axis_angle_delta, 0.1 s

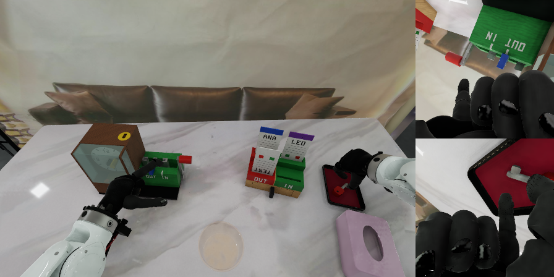R 541 -474 47, -14 -2 -99, -99 0 14, 23, tips -3 -141 184, 5 -170 177, -8 -135 90, 7 -131 85, 13 -128 73. L 470 130 121, 21 -86 -46, 98 21 5, 95, tips -71 98 181, -65 220 178, -19 137 89, -7 134 77, 6 123 69. Camera 169 -13 617, 71 0 -70, -1 -100 -1

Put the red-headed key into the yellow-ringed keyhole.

right position: 0.0 0.1 -0.5; rotation: 0.14 0.95 -0.27 0.1; gripper: 2.1; thumb: 0.0 0.0 0.0; index: 0.0 0.0 0.0
